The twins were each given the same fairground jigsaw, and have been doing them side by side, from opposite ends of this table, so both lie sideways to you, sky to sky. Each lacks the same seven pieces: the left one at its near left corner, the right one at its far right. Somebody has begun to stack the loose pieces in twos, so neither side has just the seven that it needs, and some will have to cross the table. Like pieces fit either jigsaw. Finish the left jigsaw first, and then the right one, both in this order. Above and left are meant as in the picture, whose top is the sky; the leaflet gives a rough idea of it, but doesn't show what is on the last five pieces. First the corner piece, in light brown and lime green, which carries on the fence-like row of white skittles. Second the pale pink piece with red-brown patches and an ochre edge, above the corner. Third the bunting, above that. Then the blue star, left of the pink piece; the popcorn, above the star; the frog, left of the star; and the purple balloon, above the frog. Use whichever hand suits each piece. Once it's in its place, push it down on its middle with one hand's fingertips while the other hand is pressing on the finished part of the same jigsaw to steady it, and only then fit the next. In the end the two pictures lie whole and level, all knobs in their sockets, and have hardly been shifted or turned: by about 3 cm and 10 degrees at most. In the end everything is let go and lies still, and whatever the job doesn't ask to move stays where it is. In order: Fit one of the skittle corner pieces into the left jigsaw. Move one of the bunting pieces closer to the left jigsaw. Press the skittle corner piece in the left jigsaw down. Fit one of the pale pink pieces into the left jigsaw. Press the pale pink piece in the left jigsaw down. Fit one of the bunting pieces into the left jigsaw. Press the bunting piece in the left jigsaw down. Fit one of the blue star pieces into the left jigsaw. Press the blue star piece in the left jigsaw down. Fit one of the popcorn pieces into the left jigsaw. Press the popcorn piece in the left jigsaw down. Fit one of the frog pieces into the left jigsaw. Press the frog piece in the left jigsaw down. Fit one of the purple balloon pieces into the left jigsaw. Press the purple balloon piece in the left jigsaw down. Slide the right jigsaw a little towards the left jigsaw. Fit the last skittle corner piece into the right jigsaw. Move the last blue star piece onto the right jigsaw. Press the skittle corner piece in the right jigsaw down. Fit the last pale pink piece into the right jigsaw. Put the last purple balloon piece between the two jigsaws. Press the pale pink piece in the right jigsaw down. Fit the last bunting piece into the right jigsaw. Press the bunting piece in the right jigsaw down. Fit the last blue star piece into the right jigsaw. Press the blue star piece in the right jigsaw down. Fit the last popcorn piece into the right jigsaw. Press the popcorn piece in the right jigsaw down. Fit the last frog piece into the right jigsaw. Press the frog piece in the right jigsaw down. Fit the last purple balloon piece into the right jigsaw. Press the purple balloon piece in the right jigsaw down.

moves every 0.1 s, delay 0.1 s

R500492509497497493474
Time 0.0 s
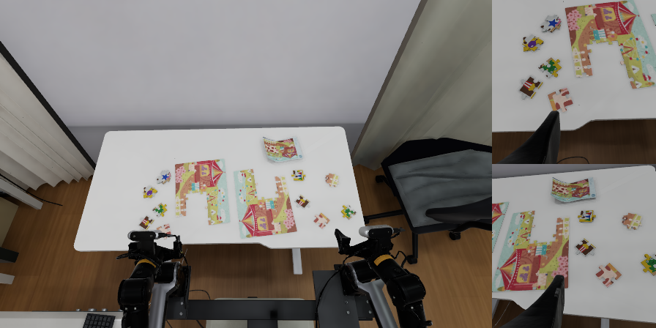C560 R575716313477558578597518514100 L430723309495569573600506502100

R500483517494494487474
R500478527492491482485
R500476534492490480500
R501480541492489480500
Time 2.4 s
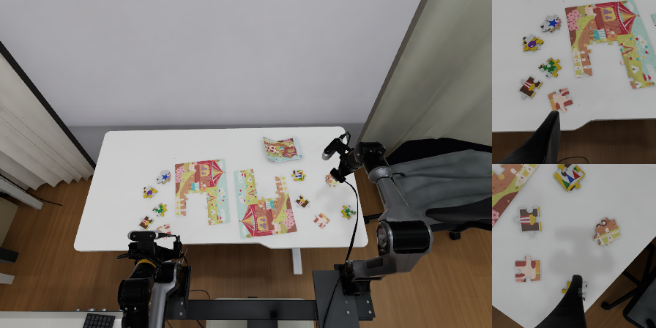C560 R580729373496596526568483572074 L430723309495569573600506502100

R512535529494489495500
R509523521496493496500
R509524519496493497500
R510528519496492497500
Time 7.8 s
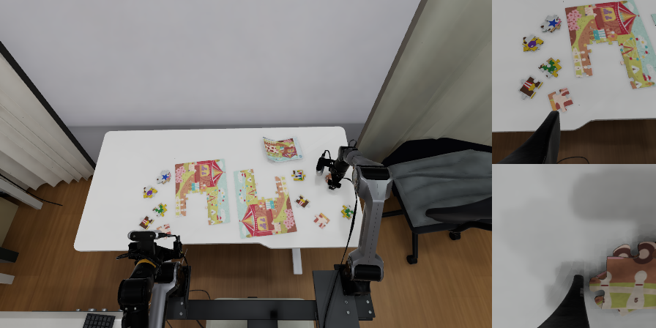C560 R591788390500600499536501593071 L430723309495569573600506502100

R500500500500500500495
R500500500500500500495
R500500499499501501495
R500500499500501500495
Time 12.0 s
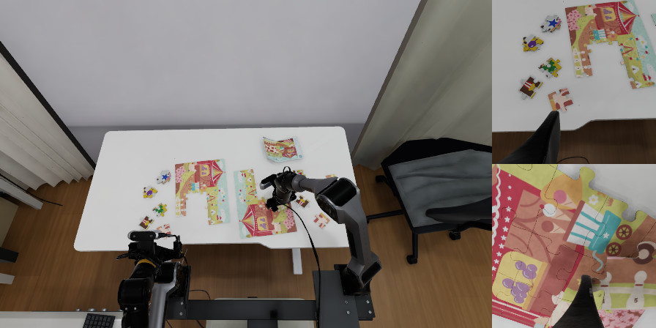C560 R527780356498600499586502552061 L430723309495569573600506502100

R471498489500508500500
R468498487500509500500
R462499485500511500500
R471498488501508500500
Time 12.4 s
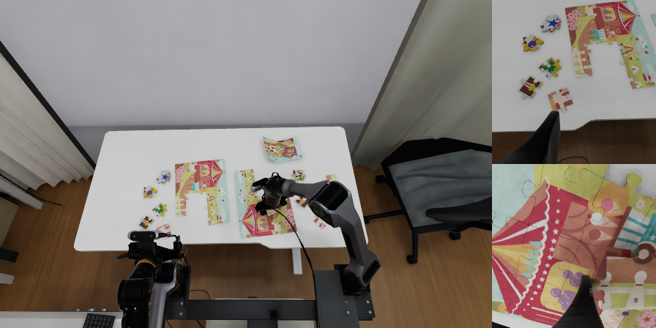C560 R517780352498600499590502543061 L430723309495569573600506502100

R471499488501508500500
R468499487500510500500
R461499484500512500500
R471498488500508500500
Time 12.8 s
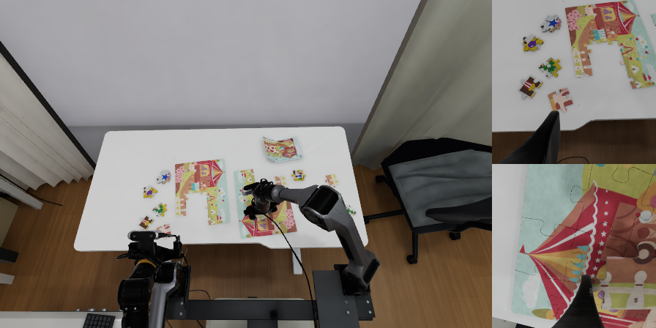C560 R507781347498600499594502533061 L430723309495569573600506502100

R471498487500509500500
R468499486500511500500
R462500483501514500500
R471499487501510500500
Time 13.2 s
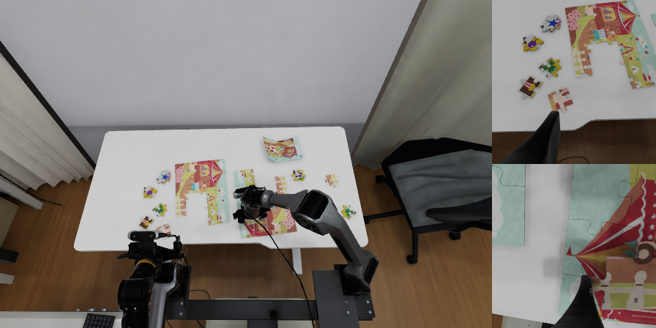C560 R497781342498600499598502522061 L430723309495569573600506502100

R471499486501510500500
R468500486500511499500
R462500484500514499500
R473499487500510499500
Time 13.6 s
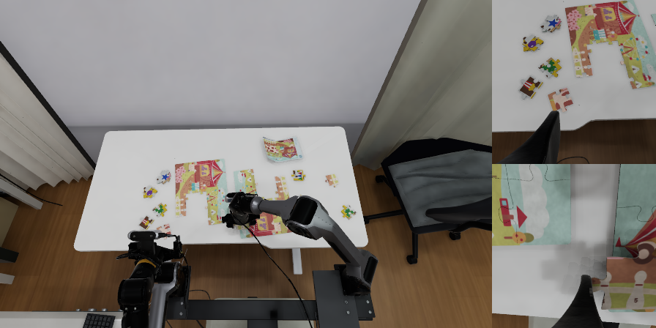C560 R484783336498600499600502507061 L430723309495569573600506502100

R476500488500509500500
R478500490501509500500
R476501490501510500500
R478500489501509500500
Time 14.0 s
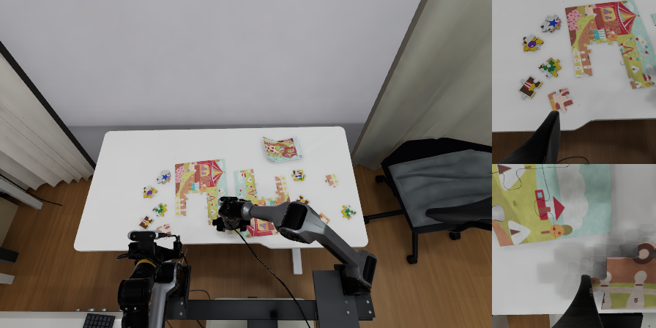C560 R478784333498600499600502498061 L430723309495569573600506502100

R482499492501507500500
R486499494501505500500
R490498497501503500500
R494500499
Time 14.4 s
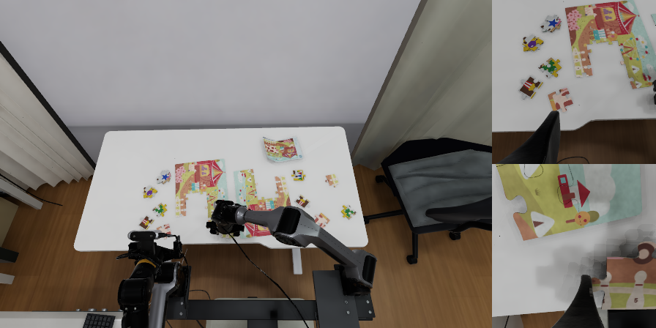C560 R472785330498600499599502489061 L430723309495569573600506502100

R497503500
R497505501
R497504501
R496503501
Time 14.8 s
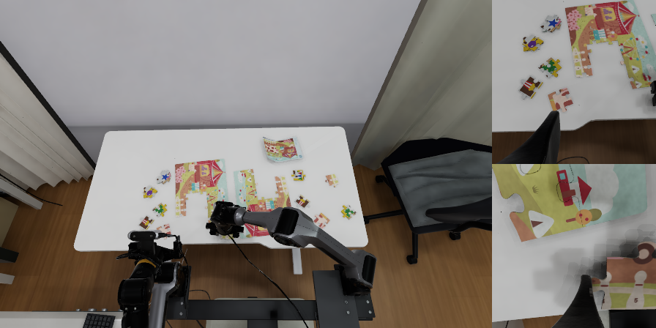C560 R473787329500600499599500489061 L430723309495569573600506502100

R495502502
R495500502
R495499502
R495497502
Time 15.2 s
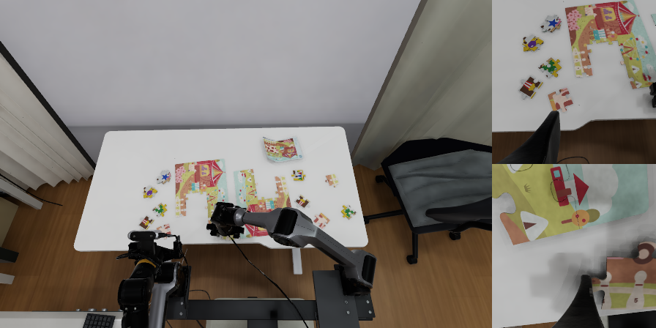C560 R473788329500600498599500489061 L430723309495569573600506502100

R495497502
R495497502
R495497502
R496497502
R496498501
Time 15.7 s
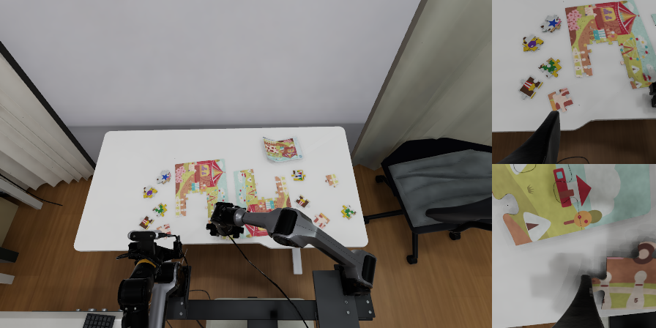C560 R472788329499600500599501489061 L430723309495569573600506502100

R498498501
hold
hold
hold
R500500500500500500514
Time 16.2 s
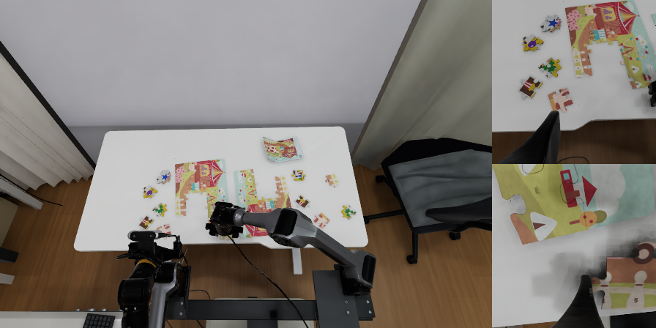C560 R472788330499600500599501489061 L430723309495569573600506502100

R500500500500500500512
R500500500500500500507
hold
hold
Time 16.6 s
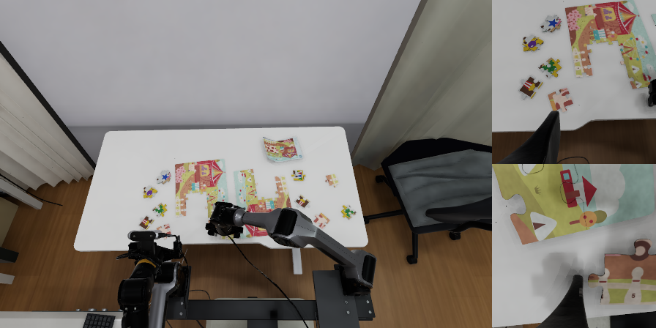C560 R472788330499600500599501489073 L430723309495569573600506502100

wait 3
R499491500
R500482500
R500483500
R501487500
R501493499
R502496499
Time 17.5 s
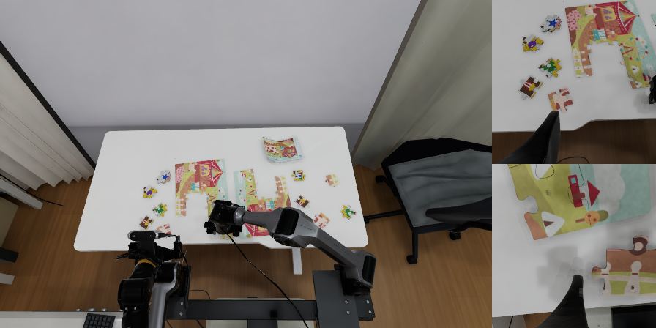C560 R471784330498600501599502489073 L430723309495569573600506502100

R502496499
R502496499
R501497499
R500497499
